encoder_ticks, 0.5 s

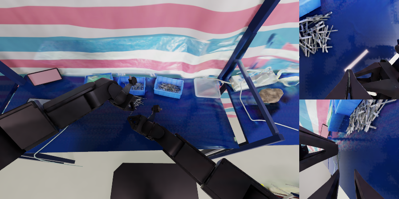R joints -3 6 48 -82 -82 -10 12, 435 114 60, 51 77 -38, -5 -42 -91, 25. L joints 31 -34 -60 90 68 8 -66, 479 109 86, -5 -42 -91, -52 -76 38, 2. Torso joints 20. Base. Camera 216 24 623, 50 1 -87, 1 -100 -1
2012,2120,2589,1111,1119,1935,2186,25,2401,1664,1369,3068,2825,2134,1299,2,20,0,0,2048

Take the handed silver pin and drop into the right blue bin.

2008,2111,2588,1112,1119,1935,2186,26,2401,1665,1368,3064,2825,2134,1299,0,20,0,0,2048
